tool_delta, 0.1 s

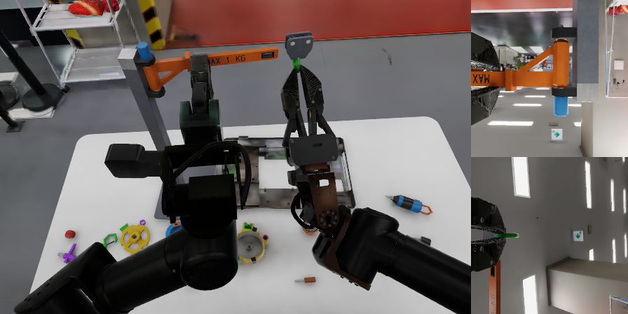R 91 394 447, -11 -53 84, -99 0 -13, 6. L -73 361 439, -5 -2 100, 1 -100 -2, 20. Camera 845, -4 82 56, 100 5 0

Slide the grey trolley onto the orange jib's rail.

R498508501500500501494 L500500500500500500480
